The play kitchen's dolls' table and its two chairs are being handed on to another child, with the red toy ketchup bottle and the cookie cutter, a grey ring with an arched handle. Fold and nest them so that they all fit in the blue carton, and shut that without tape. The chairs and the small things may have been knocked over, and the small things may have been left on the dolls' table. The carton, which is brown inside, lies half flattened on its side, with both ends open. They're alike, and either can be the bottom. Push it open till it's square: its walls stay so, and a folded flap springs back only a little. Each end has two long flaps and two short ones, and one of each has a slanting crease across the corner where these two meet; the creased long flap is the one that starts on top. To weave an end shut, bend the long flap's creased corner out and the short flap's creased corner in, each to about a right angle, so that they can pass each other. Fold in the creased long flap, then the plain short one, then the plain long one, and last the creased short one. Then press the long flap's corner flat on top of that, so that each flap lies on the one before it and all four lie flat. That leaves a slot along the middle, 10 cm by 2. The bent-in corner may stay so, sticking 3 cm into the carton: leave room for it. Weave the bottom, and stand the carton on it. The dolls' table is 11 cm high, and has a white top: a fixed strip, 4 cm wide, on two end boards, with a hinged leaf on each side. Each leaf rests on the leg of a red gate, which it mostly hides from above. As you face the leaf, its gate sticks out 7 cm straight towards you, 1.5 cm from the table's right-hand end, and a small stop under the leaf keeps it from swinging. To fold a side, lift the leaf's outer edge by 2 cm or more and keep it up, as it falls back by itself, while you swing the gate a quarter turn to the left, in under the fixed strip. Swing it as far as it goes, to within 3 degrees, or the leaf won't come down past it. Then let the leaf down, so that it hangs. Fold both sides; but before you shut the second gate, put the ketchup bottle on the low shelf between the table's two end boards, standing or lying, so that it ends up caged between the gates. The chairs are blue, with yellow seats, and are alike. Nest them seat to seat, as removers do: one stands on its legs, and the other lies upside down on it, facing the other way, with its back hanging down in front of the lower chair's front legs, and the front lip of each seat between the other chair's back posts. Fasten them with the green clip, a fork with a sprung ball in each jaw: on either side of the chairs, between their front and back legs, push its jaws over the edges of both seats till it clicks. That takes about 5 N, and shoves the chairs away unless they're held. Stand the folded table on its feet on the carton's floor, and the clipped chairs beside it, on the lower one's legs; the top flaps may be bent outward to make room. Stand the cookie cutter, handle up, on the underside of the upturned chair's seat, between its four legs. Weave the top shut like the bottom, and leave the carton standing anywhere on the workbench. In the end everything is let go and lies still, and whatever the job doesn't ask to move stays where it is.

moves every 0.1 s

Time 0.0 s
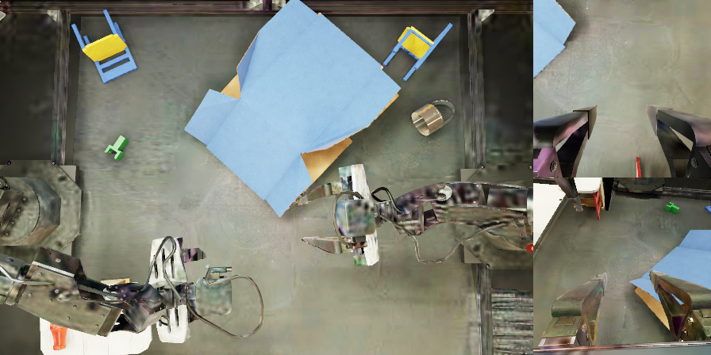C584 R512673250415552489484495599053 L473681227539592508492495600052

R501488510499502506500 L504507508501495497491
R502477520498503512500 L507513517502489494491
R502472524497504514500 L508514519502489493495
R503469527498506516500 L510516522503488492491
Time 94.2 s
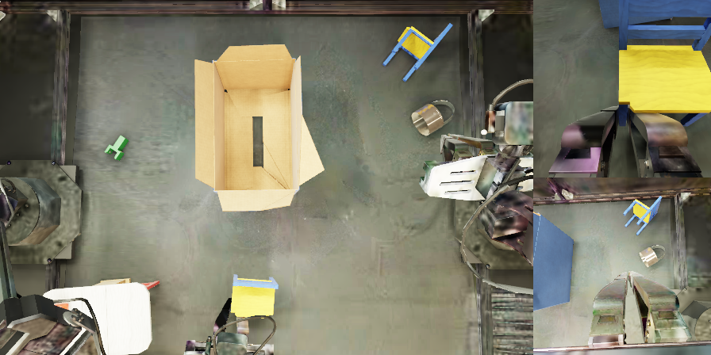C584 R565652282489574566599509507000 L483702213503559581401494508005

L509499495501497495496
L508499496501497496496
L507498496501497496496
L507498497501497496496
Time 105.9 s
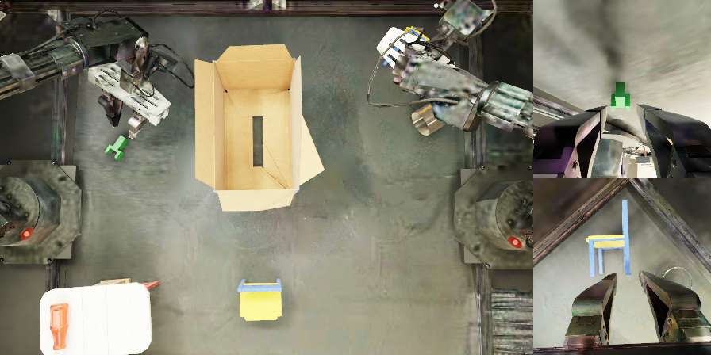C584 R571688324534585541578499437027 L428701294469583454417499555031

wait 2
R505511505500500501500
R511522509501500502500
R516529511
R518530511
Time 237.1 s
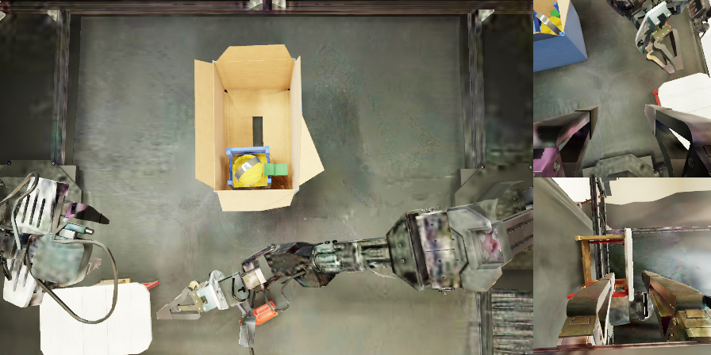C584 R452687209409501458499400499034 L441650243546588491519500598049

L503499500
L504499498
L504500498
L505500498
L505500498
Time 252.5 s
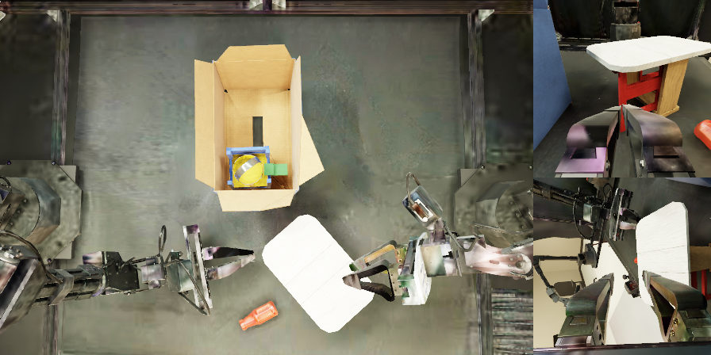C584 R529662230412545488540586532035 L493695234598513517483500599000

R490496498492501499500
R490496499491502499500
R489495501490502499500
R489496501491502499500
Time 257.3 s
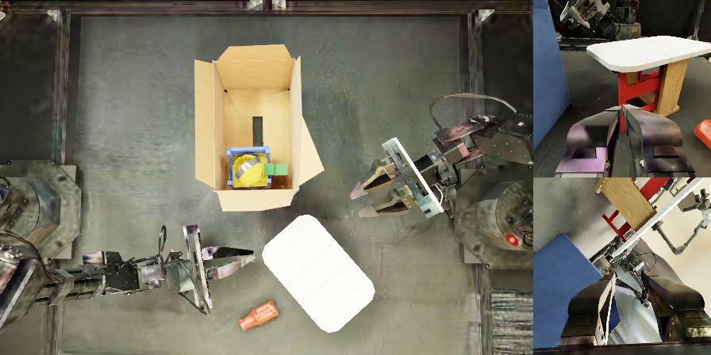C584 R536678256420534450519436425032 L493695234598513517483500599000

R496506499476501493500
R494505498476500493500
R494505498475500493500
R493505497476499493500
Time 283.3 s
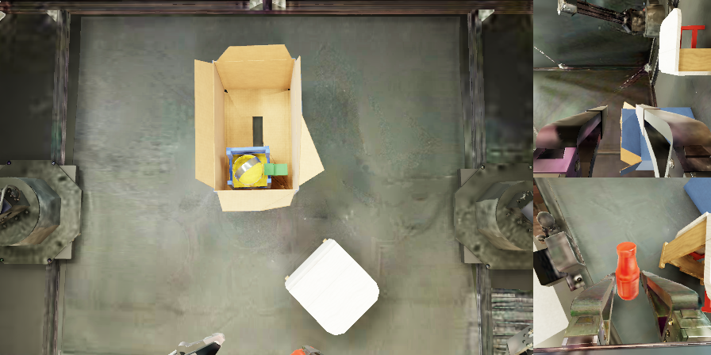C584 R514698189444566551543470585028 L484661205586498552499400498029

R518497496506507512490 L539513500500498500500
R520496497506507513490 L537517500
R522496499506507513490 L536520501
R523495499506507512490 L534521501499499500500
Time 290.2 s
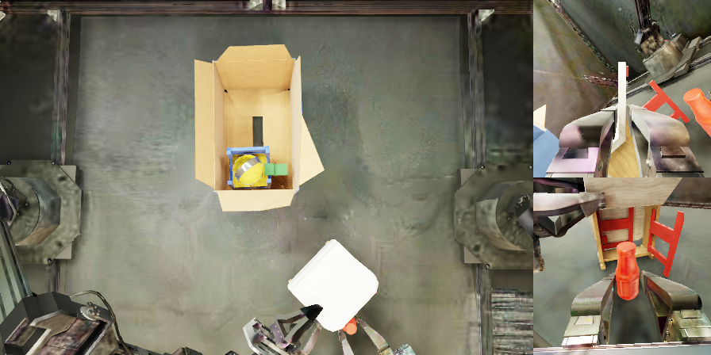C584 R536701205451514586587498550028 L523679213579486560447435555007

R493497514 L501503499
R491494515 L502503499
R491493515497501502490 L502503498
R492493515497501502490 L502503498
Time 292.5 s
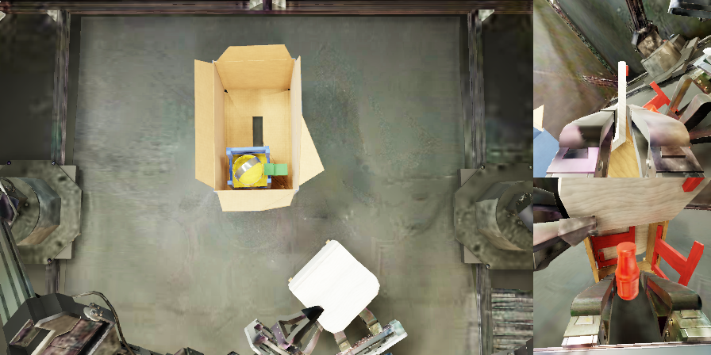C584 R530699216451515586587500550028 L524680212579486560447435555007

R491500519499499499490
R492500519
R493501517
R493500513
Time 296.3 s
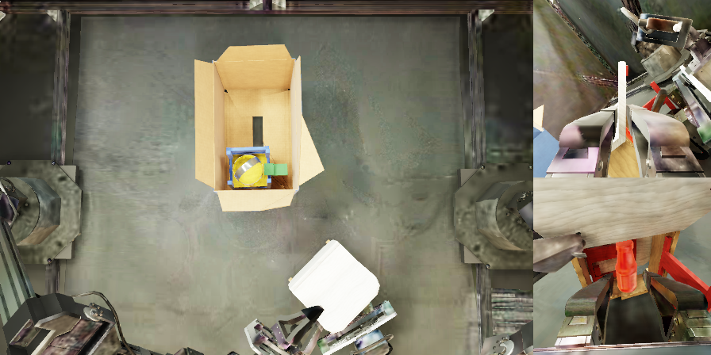C584 R527700222451516586587500550036 L524680212579486560447435555007

R521494465
R524494468499494499486
R527493470498490498486
R520494480498491498492
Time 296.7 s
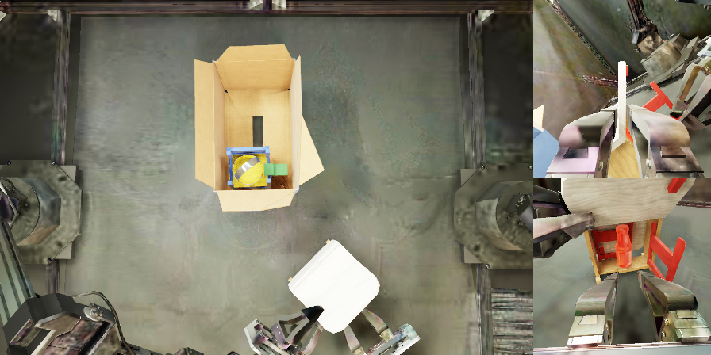C584 R536698211444518581582500557023 L524680212579486560447435555007

R521492485498490498486
R525491487498488498487
R529491492497484498484
R530492498496482498491
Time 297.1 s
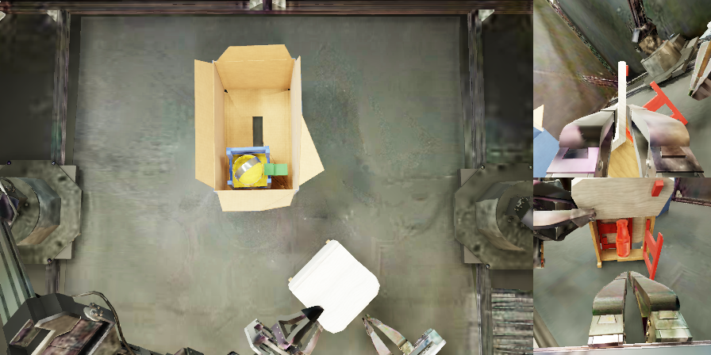C584 R544696206432521570572499569000 L524680212579486560447435555007

R526495516496482497500
R522496530496483497500
R516498530498486498500
R509499530499489498500
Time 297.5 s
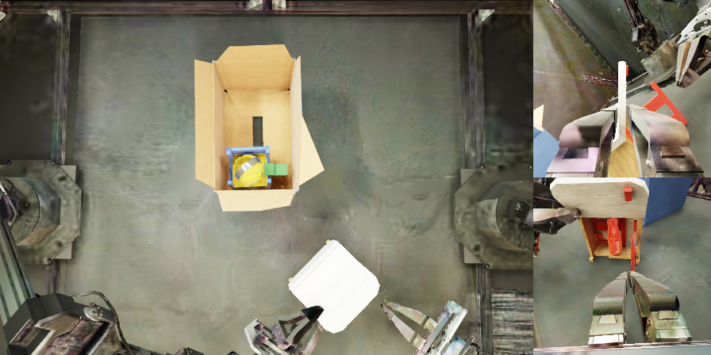C584 R551695214421526555557501582000 L524680212579486560447435555007

R503500528499491498500
R501500527499493498500
R500500524500495499500
R497501520
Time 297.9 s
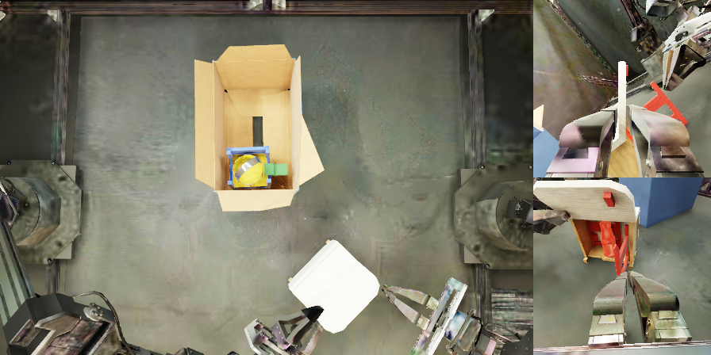C584 R551695220416528547550502587000 L524680212579486560447435555007

R494501517
R493501514
R494501513
R495500513
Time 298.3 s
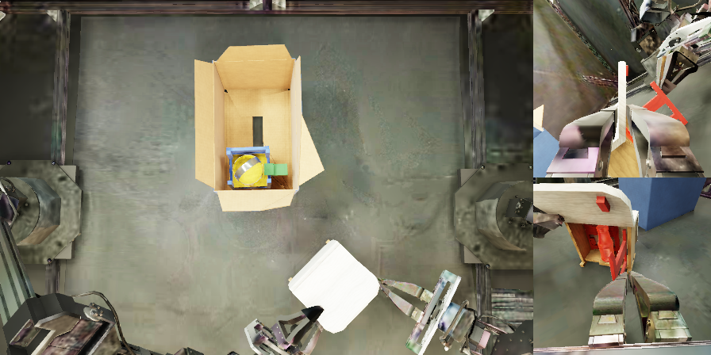C584 R549695223416528547549502587000 L524680212579486560447435555007

R495501513
R495501513
R497501510
R499500508
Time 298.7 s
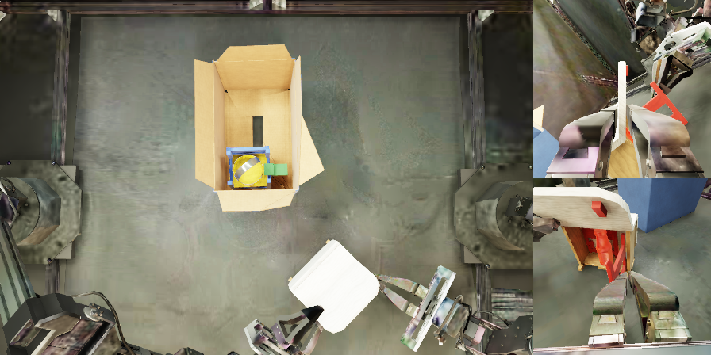C584 R547695224416528547549502587000 L524680212579486560447435555007

R501501507
R501501507
R501501507
R501501507
R501501505
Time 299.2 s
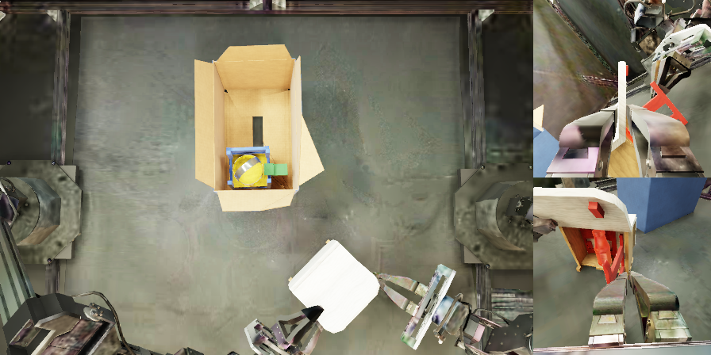C584 R547695225416528547549501587000 L524680212579486560447435555007

R501501504
hold
hold
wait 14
R492501492
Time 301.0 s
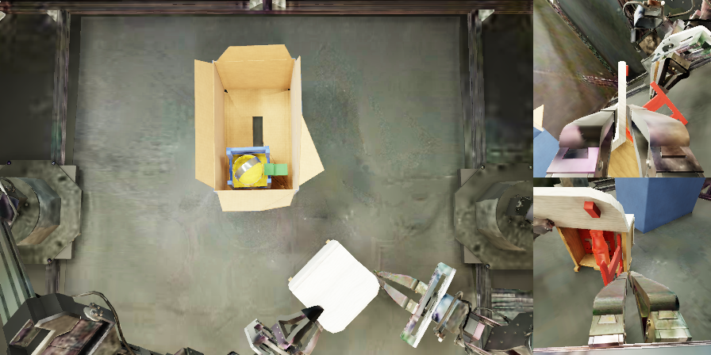C584 R547695226417528547550501587000 L524680212579486560447435555007

R485501485
R478502481501500500500
R475502480
R473501483
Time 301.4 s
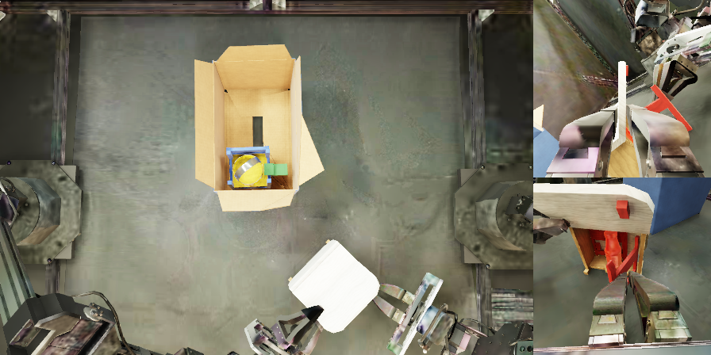C584 R541696221417528548550500586000 L524680212579486560447435555007

R471501486
R469500492
R469500496
R473499501
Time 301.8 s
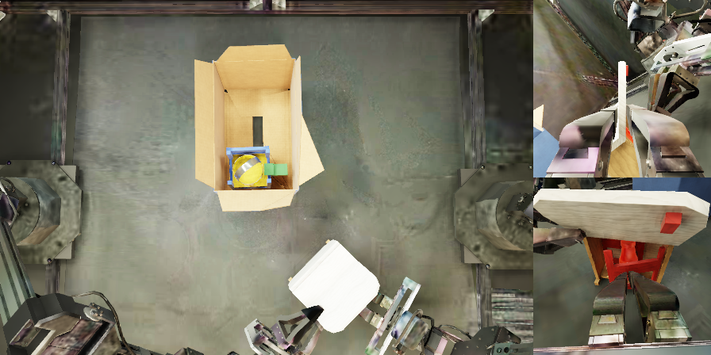C584 R531696220417528549551500586000 L524680212579486560447435555007

R477499503
R481499504
R482499505
R487498503 L501499498
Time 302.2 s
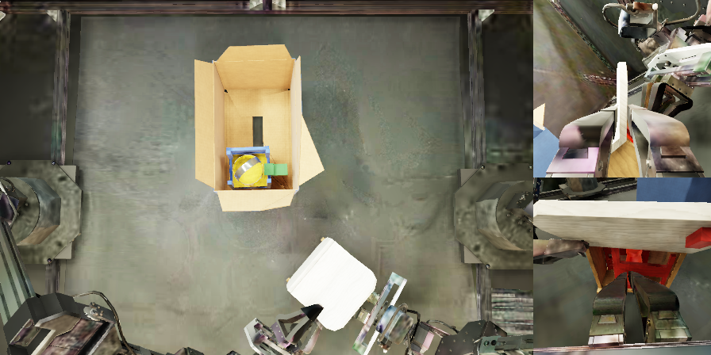C584 R526696222417528548549500587000 L524680213578486561447435554007

R491498502 L501500497
R493498500 L501500496
R494498500 L501500496
R505497490 L500500497
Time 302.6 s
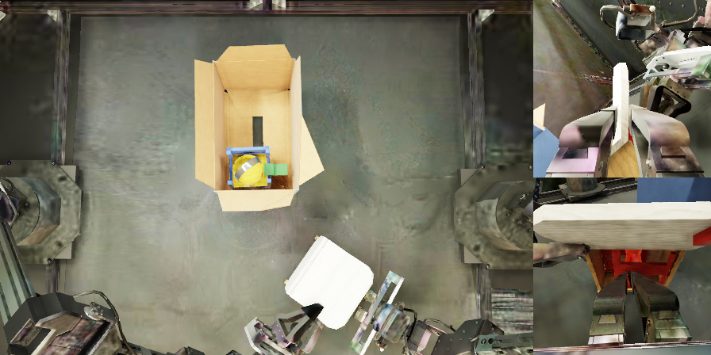C584 R525696222417528548550500587000 L524680213578486561447435554007

R518496480 L500500497
R518497481 L500500497
R521497475
R521497477
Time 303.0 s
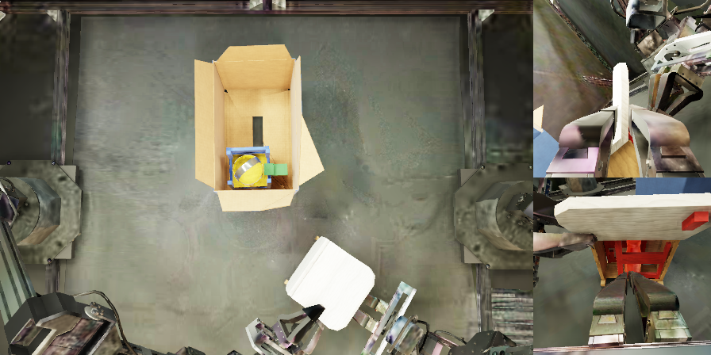C584 R531695218418528549551500586000 L524680213579486560447435554007

R522497476
R516498482
R513499486
R512499487
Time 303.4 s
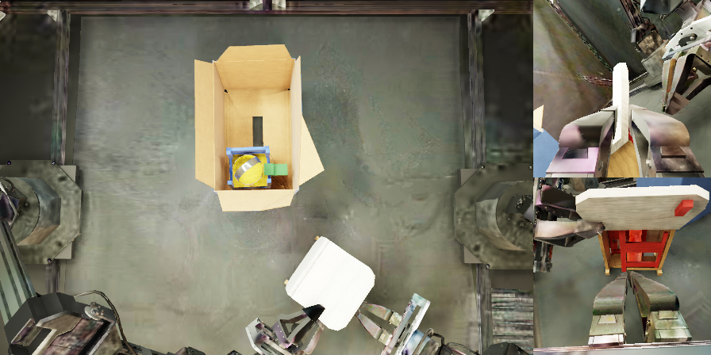C584 R536695213417528549551500586000 L524680213579486560447435554007

R512499486
R511499486
R510499487
R510499488
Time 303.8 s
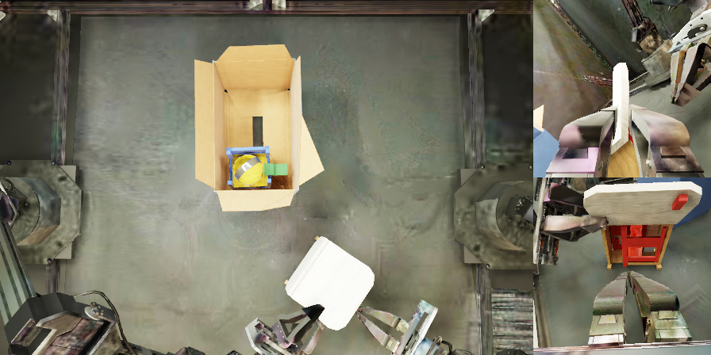C584 R539694210417528549551500586000 L524680213579486560447435554007

R510499488
R509499489
R507499490
R506499492
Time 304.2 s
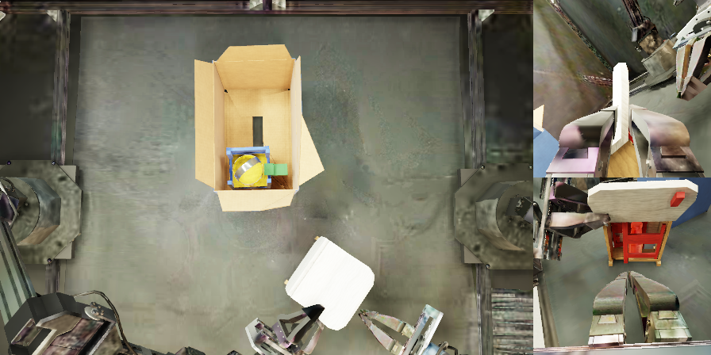C584 R541694209417528549551500586000 L524680213579486560447435554007

R504500494
R504500495
R503499494
R503500494
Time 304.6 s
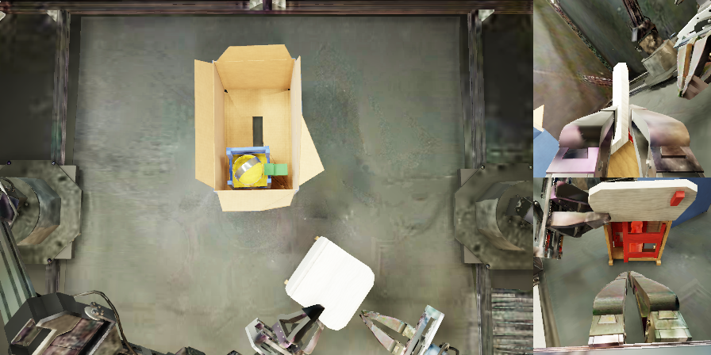C584 R541694208417528549551500586000 L524680213579486560447435554007

R503499495
R502500497
hold
hold
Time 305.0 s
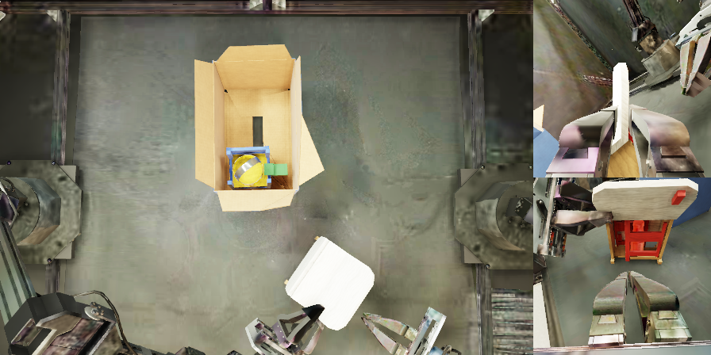C584 R542694207417528548550500587000 L524680213579486560447435554007

hold
L501501499507499504500
L502500499514498507500
L503502498519497510500
L504502499520497510500
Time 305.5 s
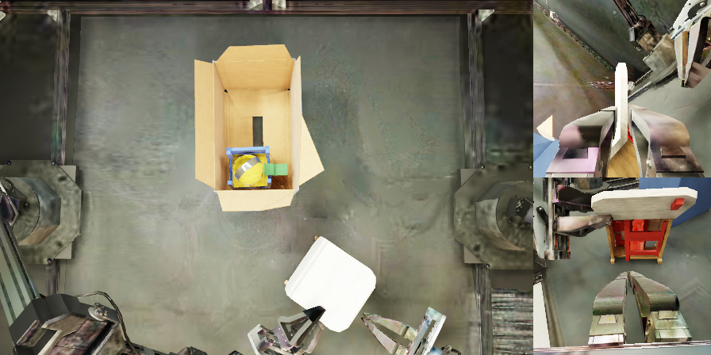C584 R542694207417528548550500587000 L525681212579484560452422541007

L504502499518499512500
L504503500517499514500
L504504500515499516500
L503505501514500517500
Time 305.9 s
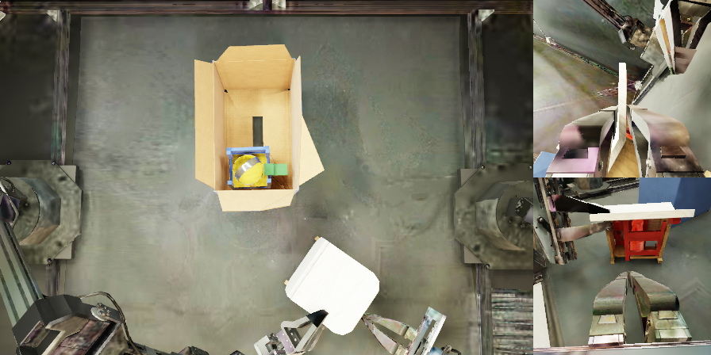C584 R542694207417528548550500587000 L526682211581485557467408523007

L503505502513500518505
L502505503513500519505
L501505503513499519512
L501501503512499517508
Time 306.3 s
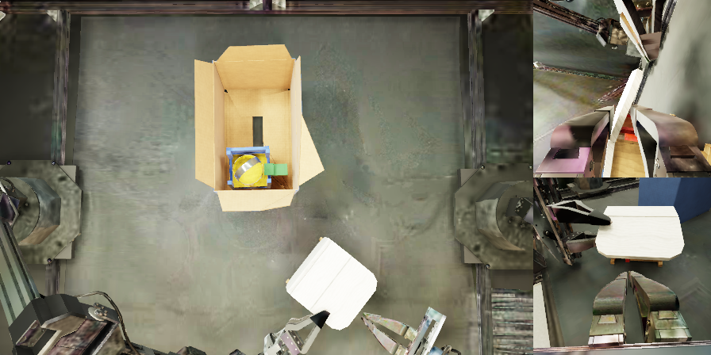C584 R542694207417528548550500587000 L527687210583496556491401506017

L499498504509499512518
L498495503505500507514
L496493503502500503521
L495493502501500501515
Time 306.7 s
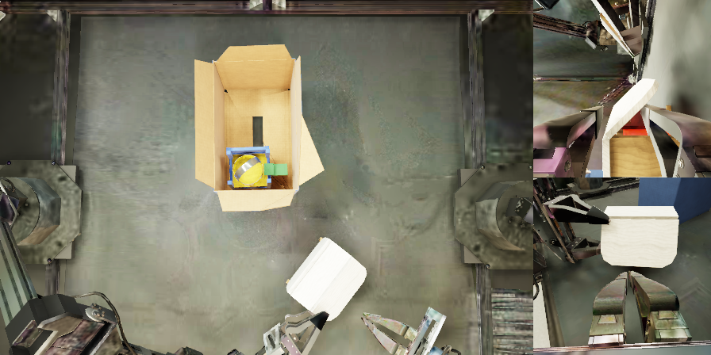C584 R542694207417528548550500587000 L525689210583500556501400499042

L486492496500499500511
L479492492
L482490492
L483489495
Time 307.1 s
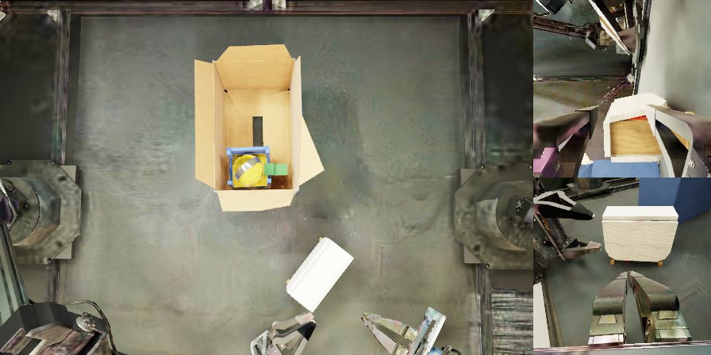C584 R542694207417528548550500587000 L519690206584501555502400499049

L484490501
L485490504
L487490503
L489490502
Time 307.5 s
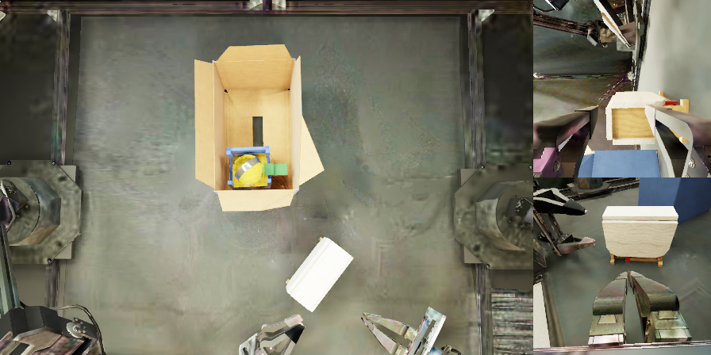C584 R542694207417528548550500587000 L514690205583501555502400499049

L491490502
L492491503
L492491504
L492491504
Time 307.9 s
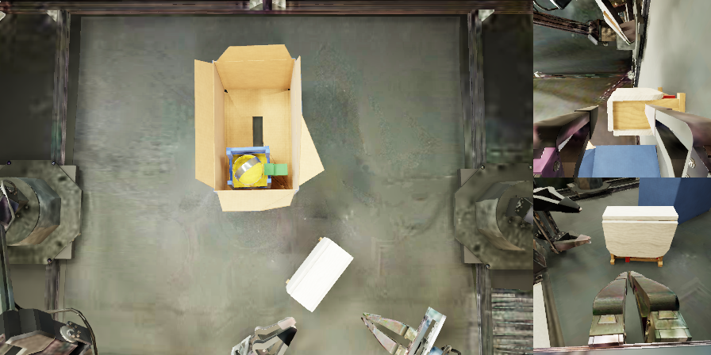C584 R542694207417528548550500587000 L511689204583501555501400499049

L494491504
L497491504
L499492505
L500492506
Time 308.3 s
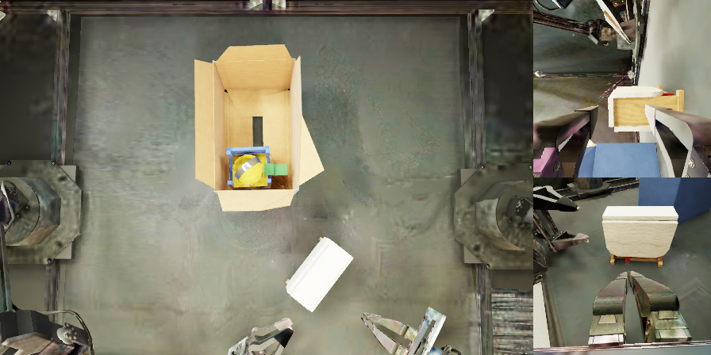C584 R542694207417528548550500587000 L510689204583500555501400499049

L500492506
L501494505
L501497504
L501498503
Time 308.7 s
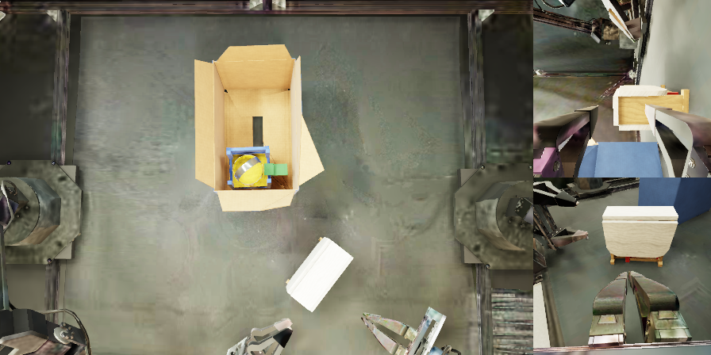C584 R542694207417528548550500587000 L510688204583500556501400499049

L501499503
L501499502
hold
hold
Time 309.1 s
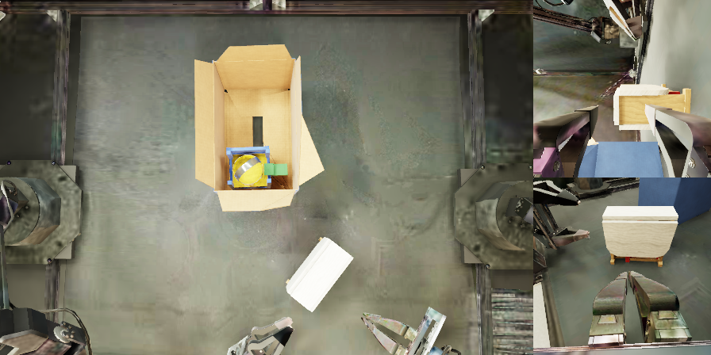C584 R542694207417528548550500587000 L510687205583500556500400499049

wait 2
R505480497501497498500 L491482503499504500500
R511459494501495496500 L483464506497508501500
R509457497501490491500 L481463507492513501500
R504466503502487488500 L481476505489517502500
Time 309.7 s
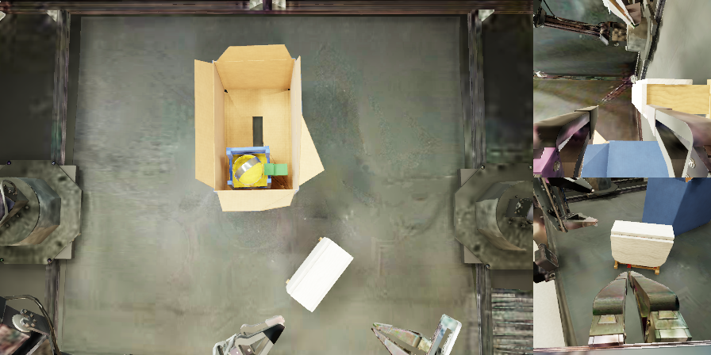C584 R544683205415533541542494591000 L505677208588503548501400506049

R497478507502485485500 L482489504488519504500
R494483510502485485500 L482495504488519505500
R492487511501485485500 L484498506487516505500
R492490511501485485500 L484499508485515505500
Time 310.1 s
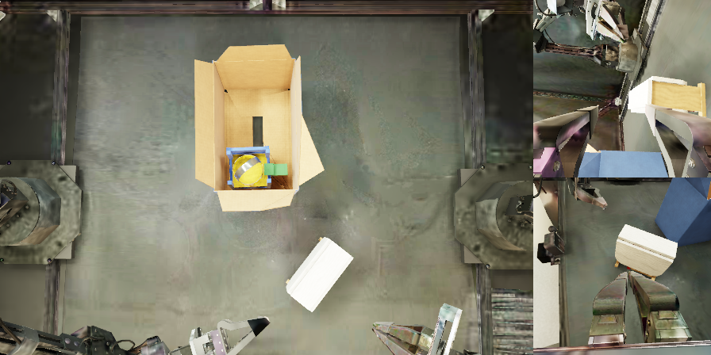C584 R542676207416548526521484596000 L499672210596513526507403523049

R491492511501486485500 L484499507484514506500
R491494512502486484500 L484500507484513506500
R491495511502485484514 L484500508483511507500
R491495511501485485510 L483502508483510507500
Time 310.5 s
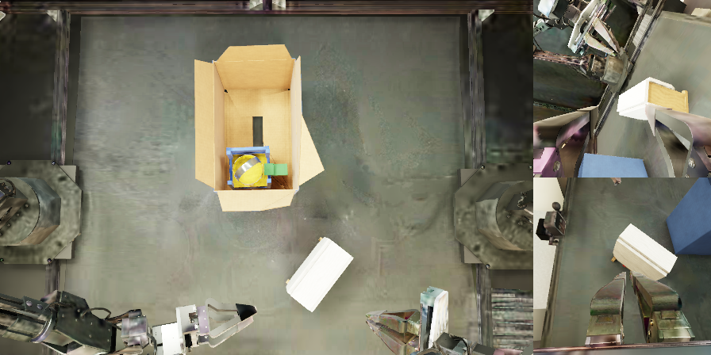C584 R539674211424563514498476597007 L494669213597522507517412544049

R490496509500486485515 L482501508483509508500
R488495508499486485509 L482501508483509509500
R486496507498486485515 L481501508483508509500
R485495507498487486511 L480503510483507510500
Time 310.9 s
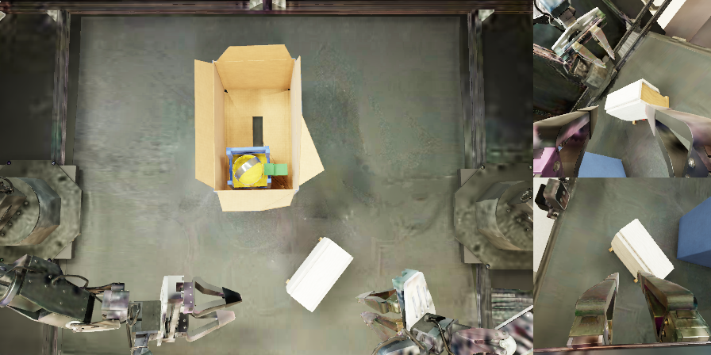C584 R536674216437578504473474593025 L487665216595529491528427562049

R485495508498487486515 L478502510483506511500
R485496507498487485511 L478502511484506512500
R484497508498488485516 L476502511484504514500
R484498508498488485511 L475502513485503515500
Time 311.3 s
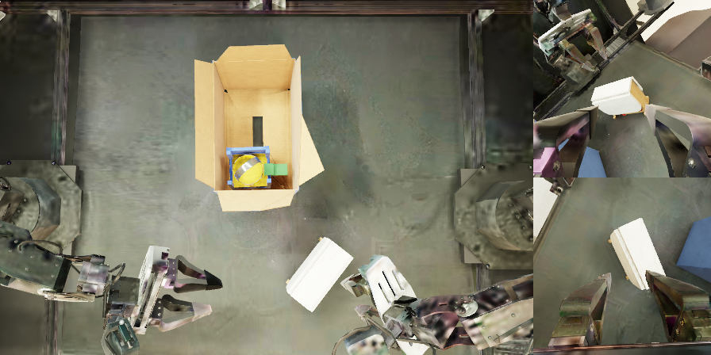C584 R532674220454589496451478584045 L479662221591536478539448576049

R484497508498488485509 L473500514485501516500
R484497508499488485505 L471500515487501517500
R484497508499487485500 L470500516487499519500
R485498509500487486500 L470500515486498520500
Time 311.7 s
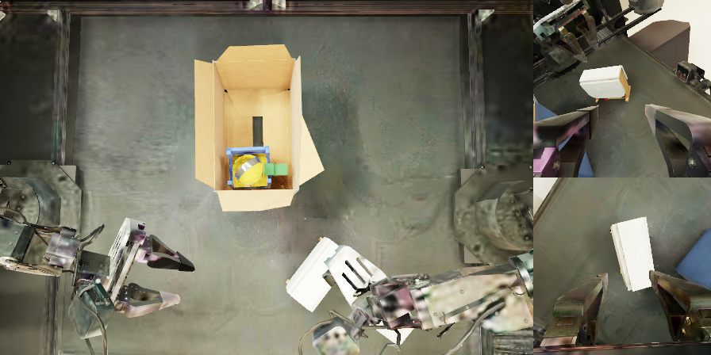C584 R528674223475596492432489573051 L468658227583546470546471584049

R484500510500487486500 L470499516489496521500
R484503510500487486500 L471495516491495521500
R486513505500492490500 L474492516495494521500
R489522500499497496500 L476492515498493521500
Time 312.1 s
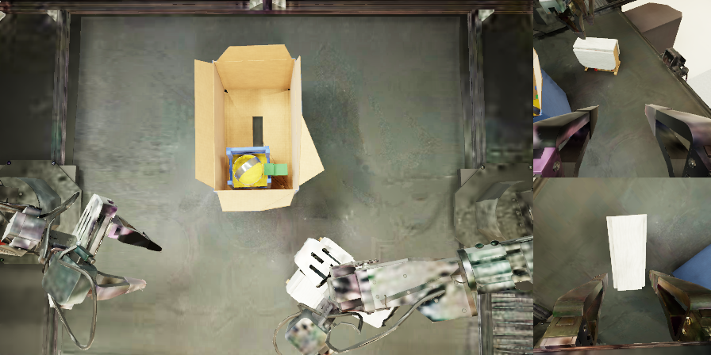C584 R524678227492599492422499563051 L456655234573561470543493590049

R492515497 L478492514500491521500
R495507497 L480493513502491521500
R498503498 L489496508502495515500
R499502499 L491497506503496513500
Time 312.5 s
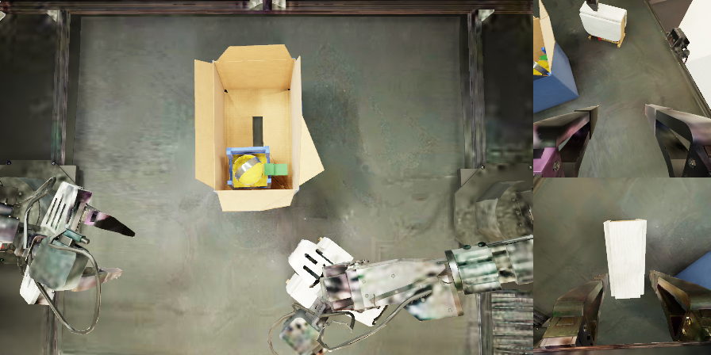C584 R523680226492599491422499562051 L448652239563575478533500595049

R499502499 L492497506503495513500
R499501499 L492496505503495513500
L496498501503497510500
L498499500503498508500
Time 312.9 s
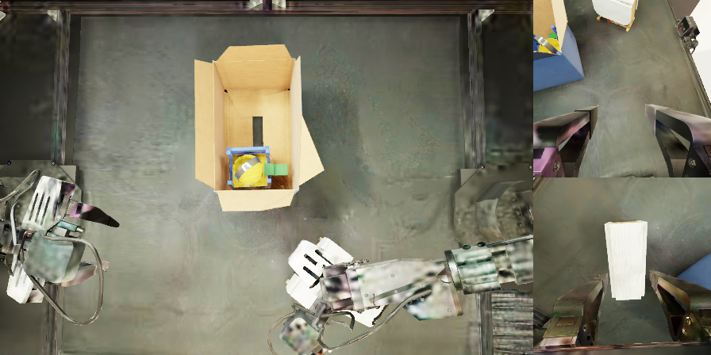C584 R523681226492599490422499562051 L444650242556581485524501597049

L499500499503499508500
L499501500502498509500
L500500500502498509500
L500500500503498509500
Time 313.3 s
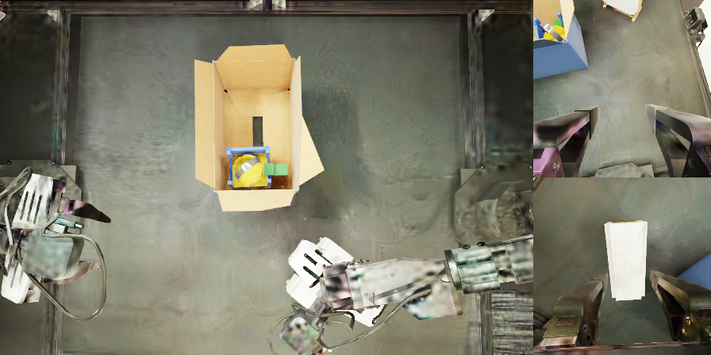C584 R523681226491599490422499562051 L441649243551585489519501598049

L499500499503498508500
L501501498502499506500
L504503497501501505500
L506503496501502504500
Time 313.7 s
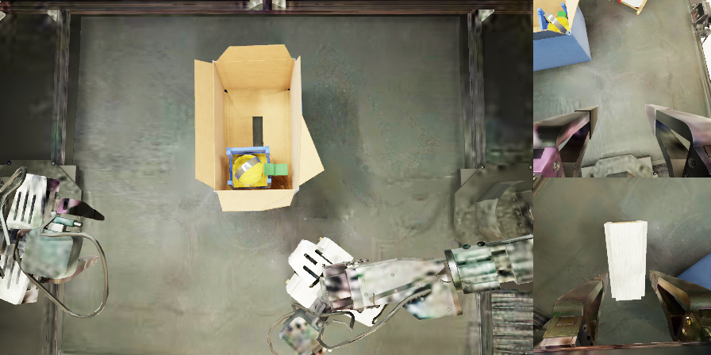C584 R523681226491599490422499562051 L440648244549587492517500599049

L506503495501502503500
L507502495501502503500
L507503495500502503500
L504502497
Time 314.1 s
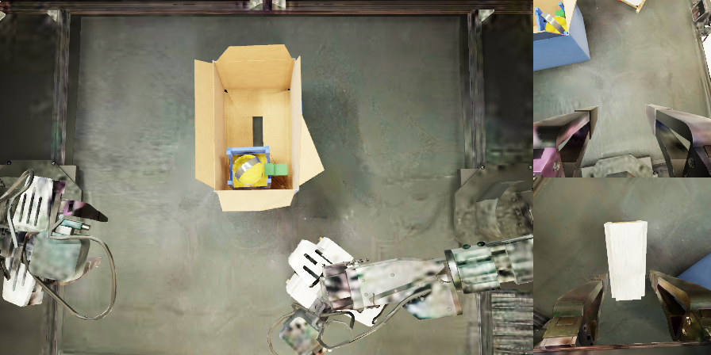C584 R523681226491599490422499562051 L441649243547588492517500599049

L502501498
hold
hold
hold
